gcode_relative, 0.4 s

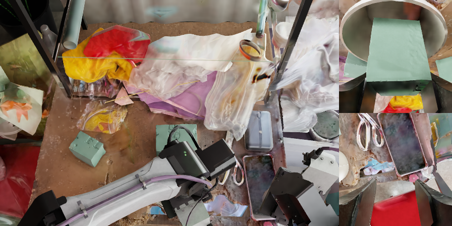R 202 -201 162, 67 1 -74, -25 -94 -23, 54. L 261 32 114, 14 9 -99, -46 89 2, 53. Camera 3 -3 932, 46 5 -88, 3 -100 -4

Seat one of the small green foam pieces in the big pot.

T2 G91 G1 X-0.8 Y-1.7 Z-8.9 A0.0 B0.0 C0.0 S48.2
